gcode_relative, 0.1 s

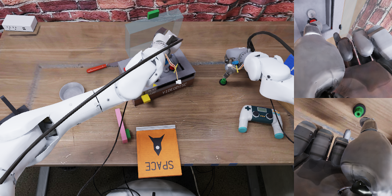R 673 -303 68, -2 -8 -100, -96 30 0, 30, tips -60 -144 234, -57 -182 234, -28 -144 134, -8 -148 132, 10 -153 129. L 672 -48 162, 37 27 -89, 92 -26 30, 33, tips -69 145 219, -68 187 219, -32 146 134, -10 144 129, 6 152 117. Camera 40 13 880, 53 1 -85, 1 -100 0

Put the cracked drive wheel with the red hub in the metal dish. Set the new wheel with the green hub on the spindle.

T1 G91 G1 X0.0 Y0.0 Z0.0 A0.0 B0.0 C0.0 S32.3
T2 G91 G1 X0.9 Y-4.5 Z-4.7 A-4.3 B2.1 C4.1 S35.3
